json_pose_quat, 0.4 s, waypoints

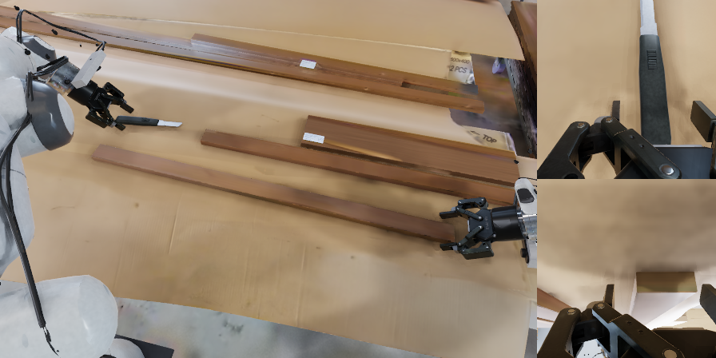R 465 -307 12, 4 75 -66, -100 5 0, 83. L 644 607 14, 8 -67 -74, -99 -12 0, 71. Camera 0 22 765, 57 12 -82, 22 -98 0
{"right": {"position": [0.465, -0.307, 0.012], "rotation": [0.296, -0.629, 0.661, 0.283], "gripper": 0.083}, "left": {"position": [0.644, 0.607, 0.014], "rotation": [0.241, 0.700, -0.617, 0.269], "gripper": 0.071}}

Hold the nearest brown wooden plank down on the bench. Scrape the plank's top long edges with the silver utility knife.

{"right": {"position": [0.464, -0.307, 0.012], "rotation": [0.296, -0.629, 0.660, 0.283], "gripper": 0.043}, "left": {"gripper": 0.030}}
